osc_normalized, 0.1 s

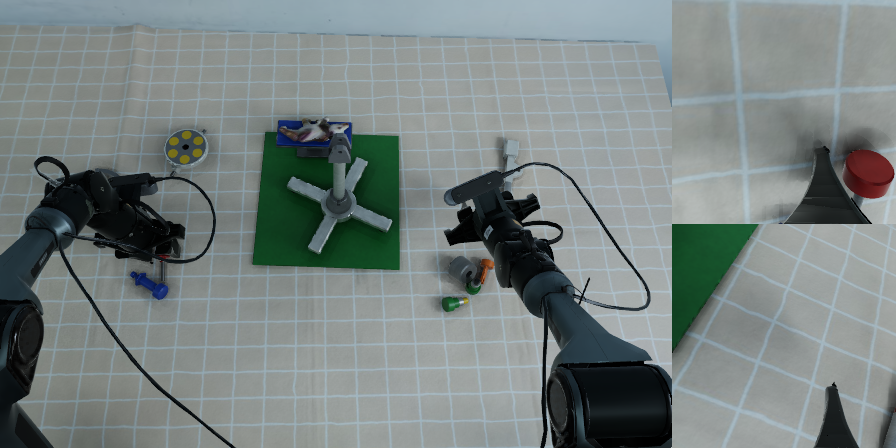R 447 -271 67, 71 5 -70, 34 -90 28, 35. L 367 249 18, 1 -22 -97, 4 -97 22, 44. Camera 32 -47 927, 40 1 -92, 3 -100 0

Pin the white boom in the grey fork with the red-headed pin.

[0.015, -0.077, -0.037, 0.098, -0.023, -0.155, 0.27, 0.000, 0.000, 0.000, 0.000, 0.000, 0.000, 0.13]
